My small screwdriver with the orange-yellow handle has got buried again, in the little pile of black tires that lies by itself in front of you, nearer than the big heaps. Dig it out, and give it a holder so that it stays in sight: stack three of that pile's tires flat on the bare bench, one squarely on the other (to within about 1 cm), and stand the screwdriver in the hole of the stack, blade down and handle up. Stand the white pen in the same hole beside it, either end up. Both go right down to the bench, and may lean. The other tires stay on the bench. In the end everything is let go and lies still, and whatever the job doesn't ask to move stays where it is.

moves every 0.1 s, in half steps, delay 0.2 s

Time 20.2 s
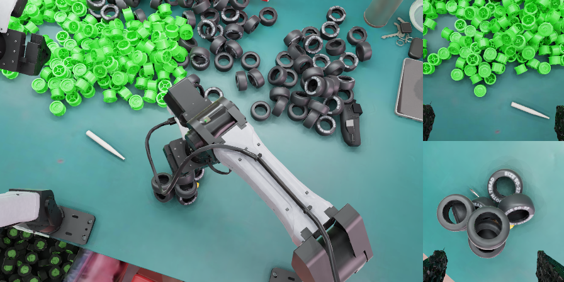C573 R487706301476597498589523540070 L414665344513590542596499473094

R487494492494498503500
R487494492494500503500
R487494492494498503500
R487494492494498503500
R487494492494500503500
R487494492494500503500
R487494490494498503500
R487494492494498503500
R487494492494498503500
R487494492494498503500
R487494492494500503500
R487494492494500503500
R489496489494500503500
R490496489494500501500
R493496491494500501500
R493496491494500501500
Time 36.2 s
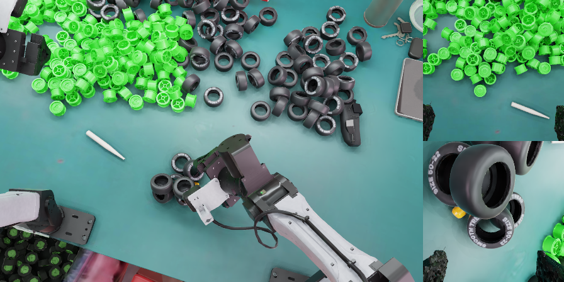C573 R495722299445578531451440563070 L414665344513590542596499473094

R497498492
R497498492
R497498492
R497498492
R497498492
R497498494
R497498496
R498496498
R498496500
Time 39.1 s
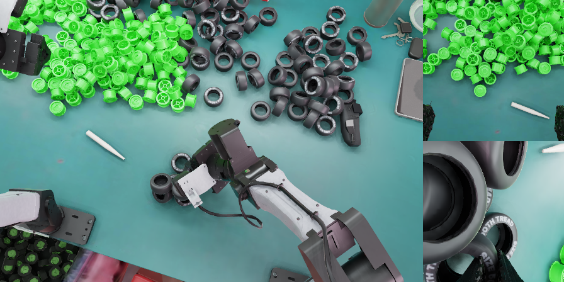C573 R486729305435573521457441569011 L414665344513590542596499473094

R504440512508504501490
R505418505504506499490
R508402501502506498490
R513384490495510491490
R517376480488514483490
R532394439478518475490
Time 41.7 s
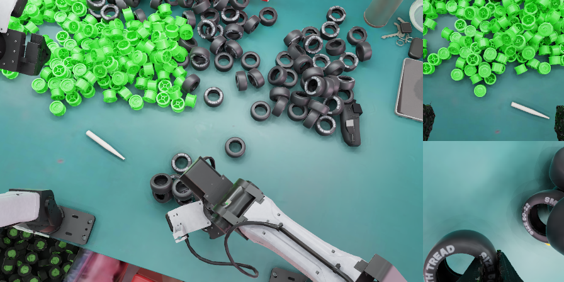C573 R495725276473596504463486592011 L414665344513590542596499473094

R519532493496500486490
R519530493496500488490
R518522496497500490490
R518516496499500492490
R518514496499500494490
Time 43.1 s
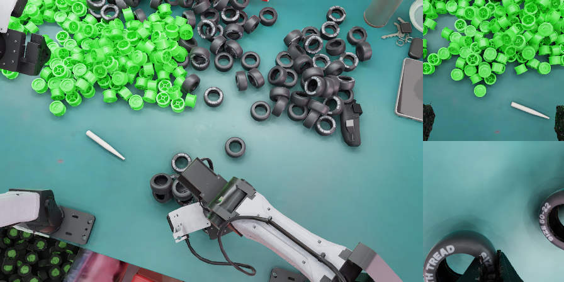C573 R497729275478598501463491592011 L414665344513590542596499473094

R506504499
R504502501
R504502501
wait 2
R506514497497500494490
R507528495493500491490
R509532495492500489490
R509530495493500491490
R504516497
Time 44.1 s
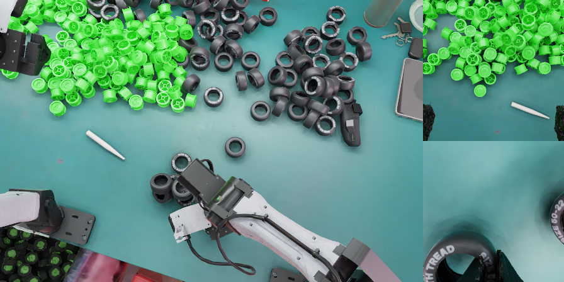C573 R498732275482598499462494593011 L414665344513590542596499473094

R502506500
R502504500498500498514
R502504500498500498513
R502504500500500498511
hold
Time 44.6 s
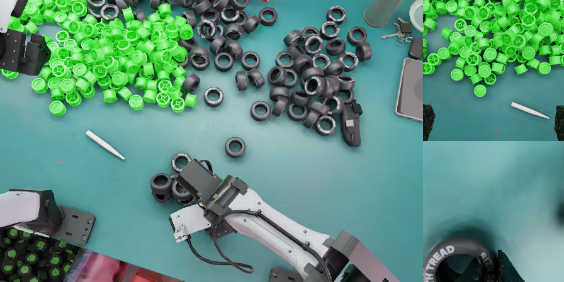C573 R499734274484599497462497593018 L414665344513590542596499473094

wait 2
R498468500502500502500
R498436500503500506500
R498416500503502506500
R496398501503504506500
R498398500497520506500
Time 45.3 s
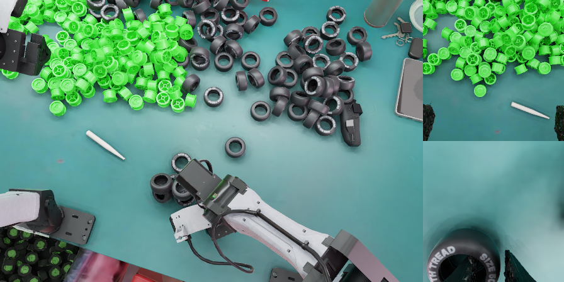C573 R499732274484599497462497593023 L414665344513590542596499473094

R507406495488534504500
R506422497480546501500
R500430502476552499500
R491440511476554501540
R486454514474554501540
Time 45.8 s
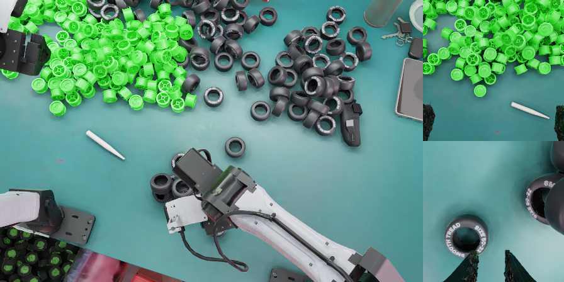C573 R497718277482598498475497597023 L414665344513590542596499473094

R484468518474554499527
R479470523474556501508
R472470532476556503500
R469470536478556505500
R465472541478556505500
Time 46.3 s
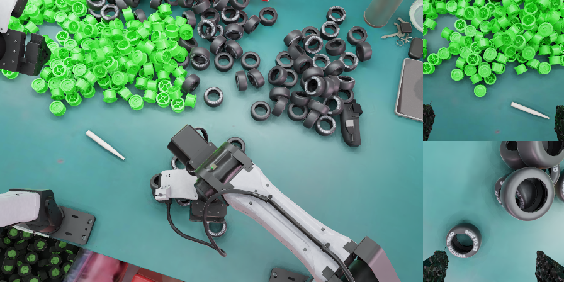C573 R493712284480598495509507599069 L414665344513590542596499473094

R467474539478556505500
R477478525482542504500
R482494515482534500500
R483504508482526498500
R481508511484522498500
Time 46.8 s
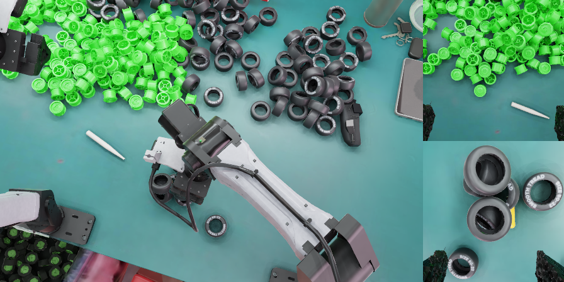C573 R487710292477597495534513593069 L414665344513590542596499473094

R486510504486516498500
R490506499488510498500
R492502497490506499500
R489502495492502499500
R491504493492502499500
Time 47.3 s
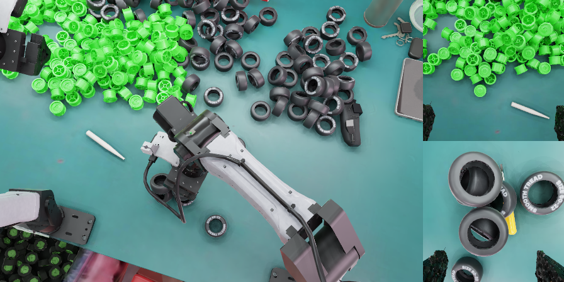C573 R485714294480598490544517588069 L414665344513590542596499473094

R491506493492502499500
R491502495492502499500
R491498495494502501500
R491492495
R491488495
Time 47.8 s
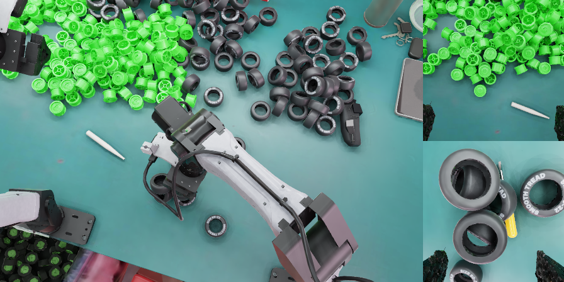C573 R485717293482598488544519588069 L414665344513590542596499473094

R491488495
R491488495
R492488497
R493490495
R495494495
R497496492
R497496492
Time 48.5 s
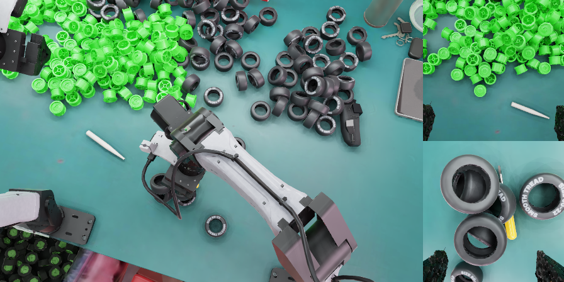C573 R484716294482598489545519587069 L414665344513590542596499473094

R499496492
R497496492
R497496492
R497496492
R497496492
R497498492
R497498494
R499500496
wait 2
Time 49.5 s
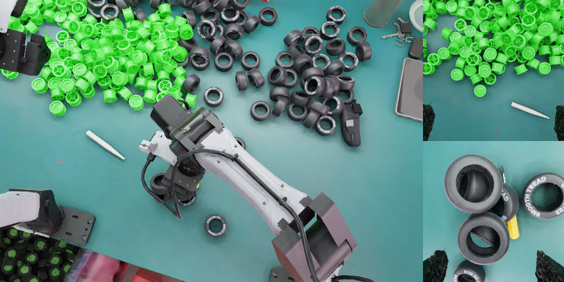C573 R484716293481597487545520587069 L414665344513590542596499473094

R499506492496506497500
R498510488495514493500
R498522484492514489500
R500530482490512487500
R504536485490508485500
R506538487490504485500
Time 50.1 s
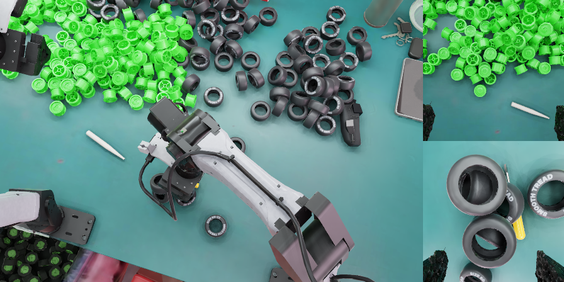C573 R483717292483597486549521584069 L414665344513590542596499473094

R507534489492502487500
R507530489494500489500
R507518493497498492500
R508510497
R508506499499500496471
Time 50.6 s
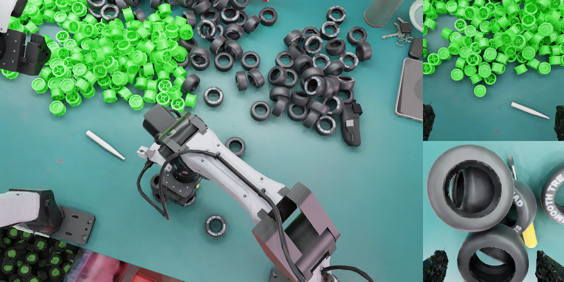C573 R483724289489597480552523582069 L414665344513590542596499473094

R508506499499500496471
R508506499499500496485
R508506499499500496491
R508506499499500496491
R508506499499500496491
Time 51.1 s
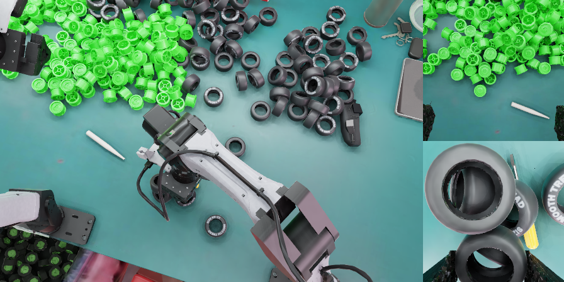C573 R483724289489597480552523582050 L414665344513590542596499473094

R506478499502500498490
R504448501504500501490
R519434518510502501490
R533426538519506504490
R554446553525510505490
R568460570531514508490
R573476575536514509490
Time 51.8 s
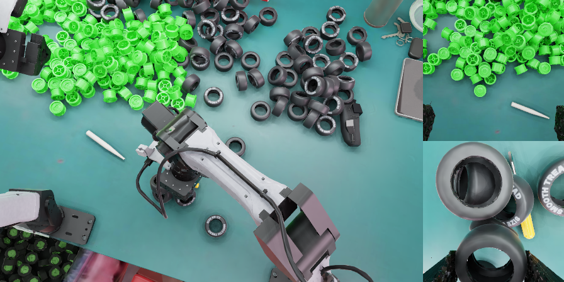C573 R484720291490598481554521582050 L414665344513590542596499473094

R569490578538512509490
R562494585540512509490
R556490587542510511490
R557486591544512510490
R556484589544510510490
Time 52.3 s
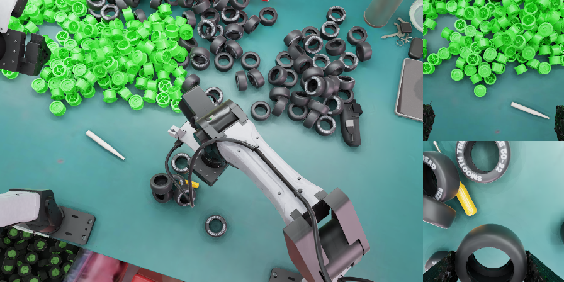C573 R499720301489599493564513576050 L414665344513590542596499473094

R550480584542508509490
R538478574537506507490
R529482563533504508490
R523484553531502508490
R523486549527502506490
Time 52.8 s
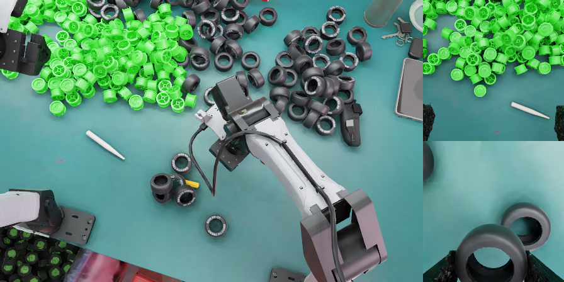C573 R509723311487599506570505571050 L414665344513590542596499473094

R520482546527502504490
R511482539523500505490
R508488529519500504490
R505492524514498502490
R505496522510498501490
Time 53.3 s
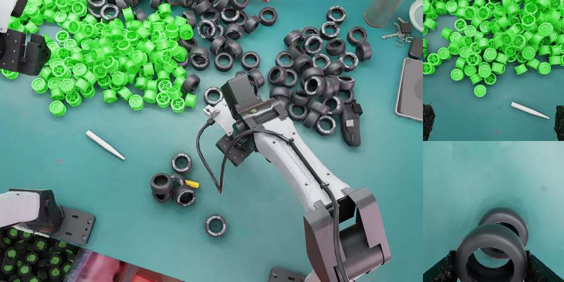C573 R512725315486598511572502569050 L414665344513590542596499473094

R505500522508498501490
R505500522508498501490
R505500522508498501490
R503496522510498501490
R503494522510498503490
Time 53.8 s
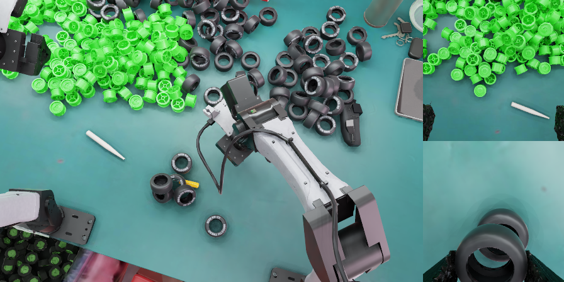C573 R512726315486599511572502569050 L414665344513590542596499473094

R503494520510498503490
R503494520510500503490
R502494518510500501490
R502494516508500501490
R502494516508500501490
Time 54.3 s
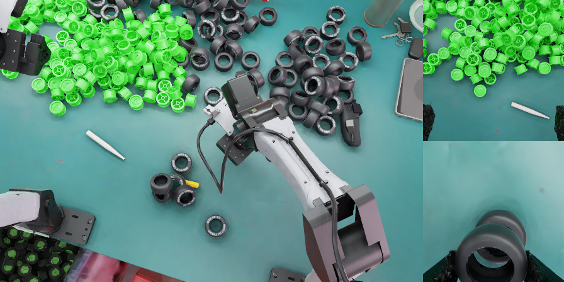C573 R513726316486598511572502569050 L414665344513590542596499473094

R502494516508500501490
R502494516508500501490
R502494516508500501490
R502494516508500501490
R502494516508500501490
R502494512506500501490
R501496508
R501496504
R501496504
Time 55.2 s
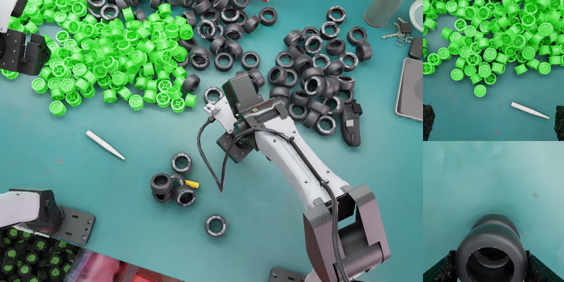C573 R513726317486598513572501569050 L414665344513590542596499473094

R503496504
R503496504
R502496502
R500496502
R500496502
R500496502
R500496502
R502512498498498498490
R505530493492500497490
R505536493489500495490
R507540491489500495490
R505528491492500497490
R503520494494500497490
R505520493494500497526
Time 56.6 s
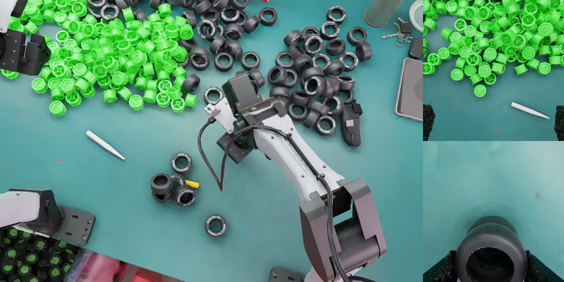C573 R513729317487598511572502569050 L414665344513590542596499473094

R505520493494500497526
R503518494494500497517
R503512494
R503510494
R503510494
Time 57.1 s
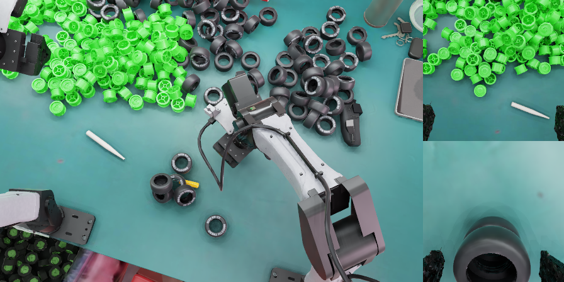C573 R513730317487599510572502569075 L414665344513590542596499473094

R503476496500500500500
R503442496
R494424485504500503500
R483410476509500505500
R463426452519498510500
R443448439526498515500
R436474432526498515500
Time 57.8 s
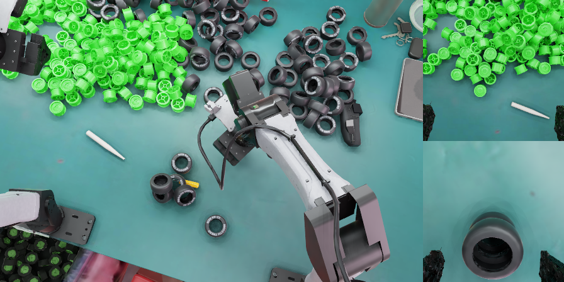C573 R513723317486598514572501570075 L414665344513590542596499473094

R432482441529500518500
R429476455533504522500
R437472466531506520500
R433468469535506524495
R431468467540508525495
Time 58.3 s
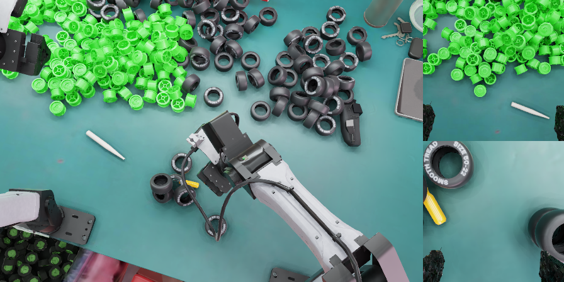C573 R501720300477594526567495574075 L414665344513590542596499473094

R441474467535506524500
R437468468536506526500
R434466471538508527500
R433466467538508527500
R430466461538508529500
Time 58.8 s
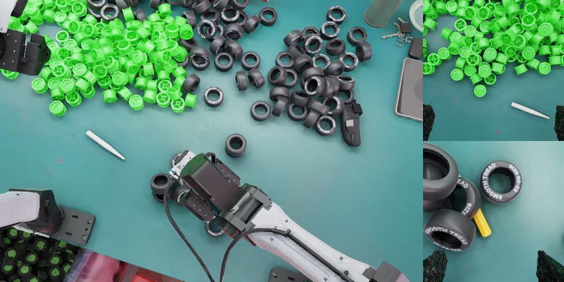C573 R492720292470586540565488575071 L414665344513590542596499473094

R436462470536510529500
R440460474534510530500
R452460486528512527500
R466476499525514521500
R474492503522516515500
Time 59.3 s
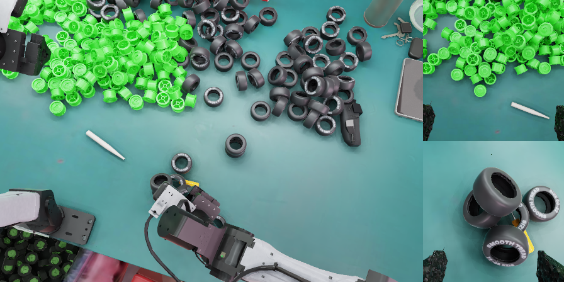C573 R480719281461575553563480575071 L414665344513590542596499473094

R482504504517514510500
R491510507511512505500
R498504512507512505500
R500504514505512505500
R502506514503510504500
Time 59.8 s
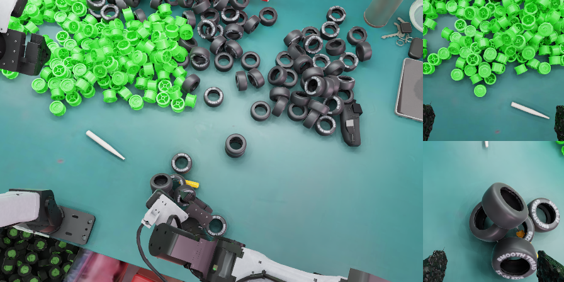C573 R477720281462569562567474570071 L414665344513590542596499473094

R502510514502510502500
R502510514502510502500
R502506514503510504500
R500498512503508506500
R497494510503508508500
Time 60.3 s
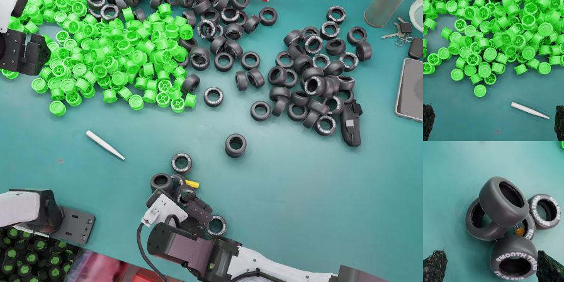C573 R477722282465570562567473569071 L414665344513590542596499473094

R497492510503508508500
R497494508503508508500
R497494508503508508500
R497492508503508508500
R497492508503508508500
R497492508503508508500
R497494508503508506500
R497494508503506506500
R497494508503506506500
R497494506503504506500
R497494506503504506500
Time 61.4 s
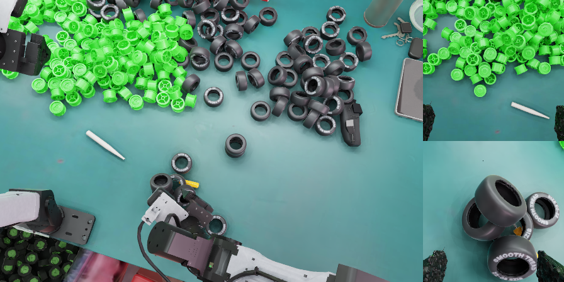C573 R478722282465569563568473568071 L414665344513590542596499473094

R497494506503504506500
R499496506503504504500
R499496506503504504500
R499496506503504504500
R499496506503504504500
R499496506503504504500
R499496506503504504500
R499498504
R501498504
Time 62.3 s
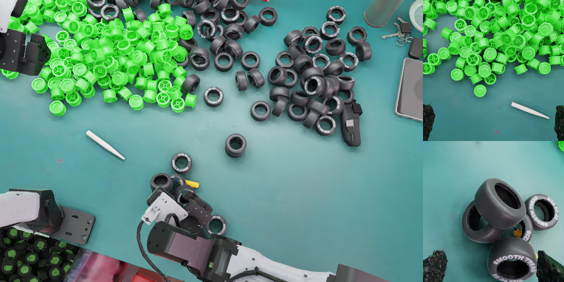C573 R477722283465568564569473567071 L414665344513590542596499473094

hold
hold
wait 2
R516512498497504492500
R530520498496504486500
R538526497493506481500
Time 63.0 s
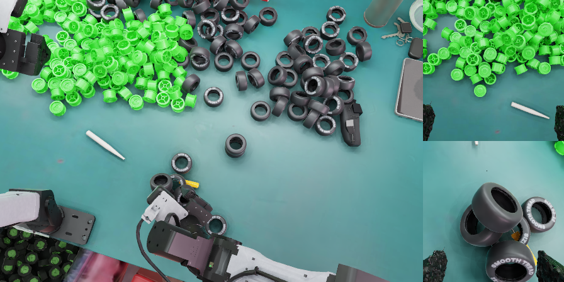C573 R477721283465568565570473566071 L414665344513590542596499473094

R544530496493506477500
R546530494493506477500
R546530494493506477500
R533530502493504481500
R521534507496502484500
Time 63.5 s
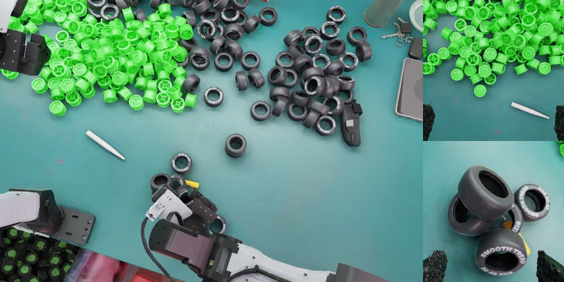C573 R481724284471570565571470564071 L414665344513590542596499473094

R511540511494498487500
R501542510495494491500
R493534511496492497500
R487530510496490499500
R486518502496490499500
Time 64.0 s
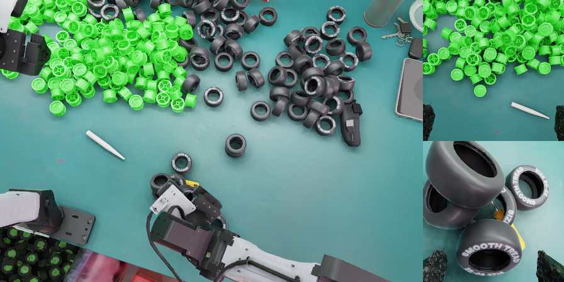C573 R485730287479574564571467562071 L414665344513590542596499473094

R488510498496490499500
R489506493496490499470
R491504493496492499470
R493504493496492499485
R493504493498492498491
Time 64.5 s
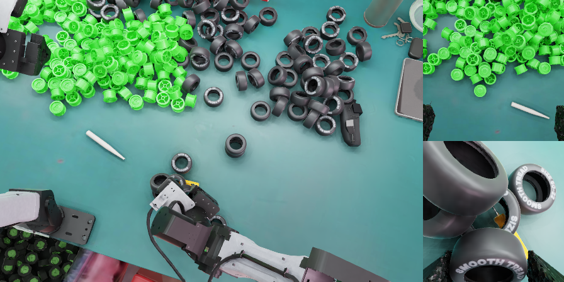C573 R484732288478574564571467562053 L414665344513590542596499473094

R493504493498492498491
R493504493496492499491
R493470493498492500490
R491434495500492502490
R503418506493488495490
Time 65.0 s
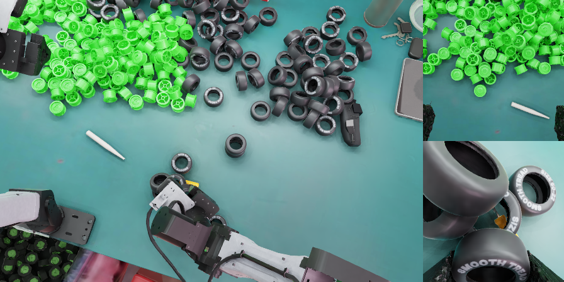C573 R484732288478574564571468562050 L414665344513590542596499473094

R511408519490482489490
R528438529481476476490
R548478524471468462490
R555496521464462454490
R555496521459456453490
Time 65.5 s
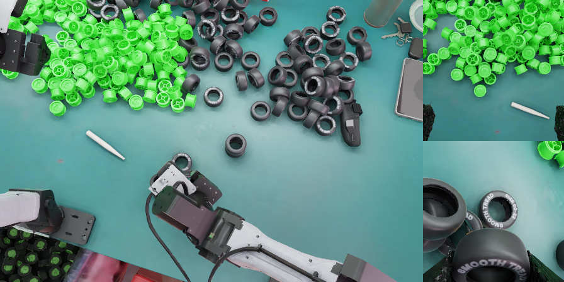C573 R486720295479576562569467564050 L414665344513590542596499473094

R555494521457454451490
R557492519455452452490
R558490514453450454490
R562488512451450454490
R564488512451452454490
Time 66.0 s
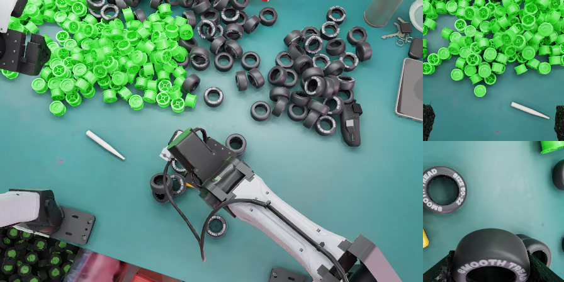C573 R497717308493589546550464578050 L414665344513590542596499473094

R563488506456456455490
R551492491461462465490
R546498484461466467490
R540504483462468469490
R537506489464472471490
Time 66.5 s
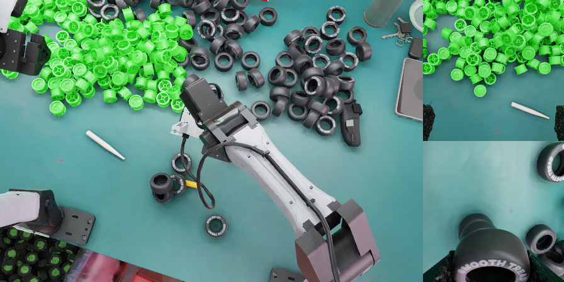C573 R508714318508596528526471592050 L414665344513590542596499473094

R532504482471478476490
R525506474473484481490
R518508471476488487490
R515512474478490489490
R513514476479492491490
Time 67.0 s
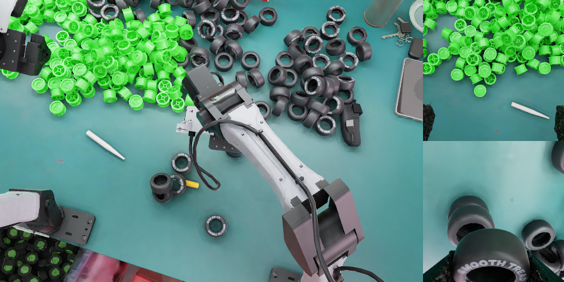C573 R511716321516597520515478596050 L414665344513590542596499473094

R511514476481494490490
R511514476481494490490
R509510477481494492490
R509502477483494494490
R509498477485494494490
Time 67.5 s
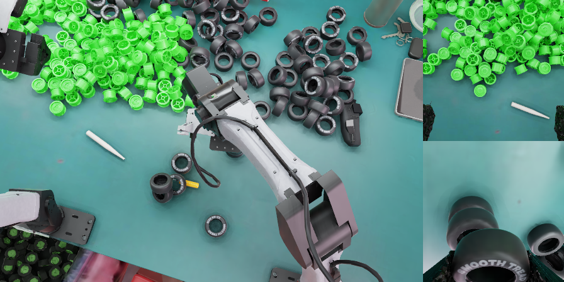C573 R512720320519597516514481597050 L414665344513590542596499473094

R507494477485494496490
R507494477485494496490
R507494477485494496490
R507494477485494496490
R507494477485494496490
R507496477485494496490
R507500477487496496490
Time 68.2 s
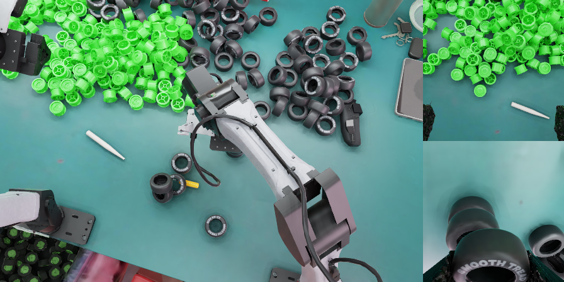C573 R512720320519597515513483598050 L414665344513590542596499473094

R506502481490498497490
R504502485492498497490
R502502488494500499490
R502502488494500499490
R502502488
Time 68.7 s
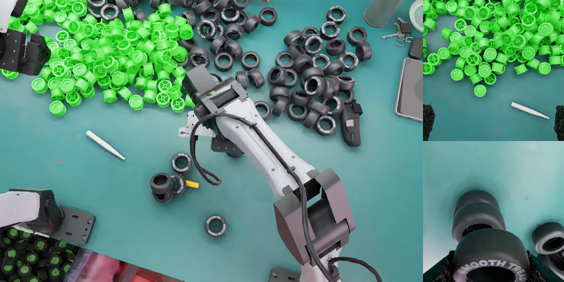C573 R513720319521597512511485598050 L414665344513590542596499473094

R502502488
R502502488494500499490
R502502488
R502502488
R502502488
R502502488
R501502490
R501502492
R499500496
R497500496
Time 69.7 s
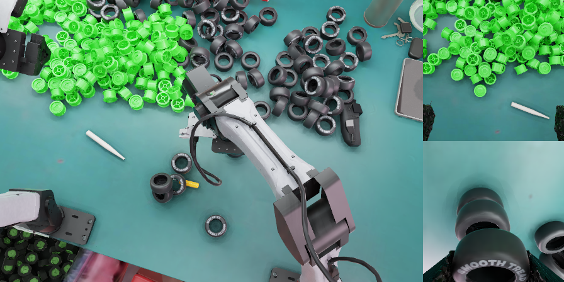C573 R514720318522597510511487599050 L414665344513590542596499473094

R498500498
hold
R499506496496500501490
R505514493494498497490
R507520493492498497490
R507522491490498497490
R507522491490500497490
R505520489492500497490
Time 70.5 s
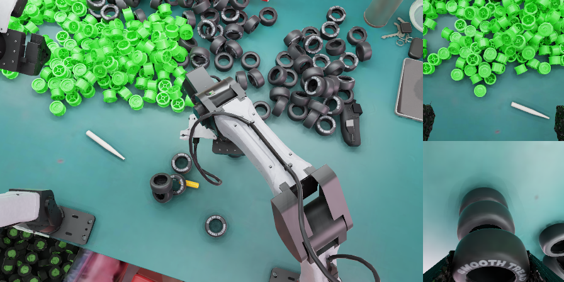C573 R514722318523597508510489599050 L414665344513590542596499473094

R503514490494500497490
R501508492
R501506492496500499526
R501506492496500499526
R501504492496500501517
